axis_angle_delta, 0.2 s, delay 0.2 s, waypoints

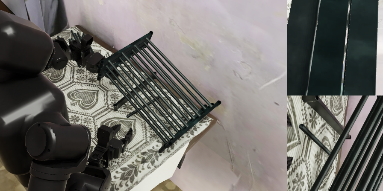R 315 -94 47, 89 35 -29, 36 -93 1, 43. L 453 104 123, 20 -96 -20, -98 -20 1, 0. Camera -134 -645 1034, 48 47 -74, 70 -71 0

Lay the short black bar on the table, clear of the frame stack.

right position: 0.0 0.1 0.0; rotation: 0.32 0.58 -0.75 0.1; gripper: 4.2
left position: 0.0 -2.8 7.0; rotation: 0.78 -0.26 0.57 2.1
